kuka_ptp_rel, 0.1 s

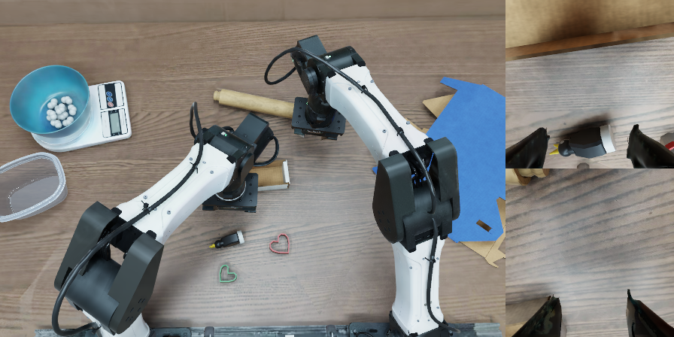R joints 21 128 108 -69 0 30, 414 -105 80, 3 3 -100, -19 -98 -3, 38. L joints -34 106 74 -61 1 -30, 265 70 73, -5 2 -100, -7 -100 -2, 47. Camera 26 22 900, 36 0 -93, -2 -100 -1

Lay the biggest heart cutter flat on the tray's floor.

R: PTP_REL {A1 -1.41, A2 1.27, A3 2.11, A4 -0.09, A5 0.12, A6 0.89}
R: GRIP(44.0)
L: PTP_REL {A1 -2.81, A2 0.02, A3 0.25, A4 -0.11, A5 -0.06, A6 -1.91}
L: GRIP(55.7)
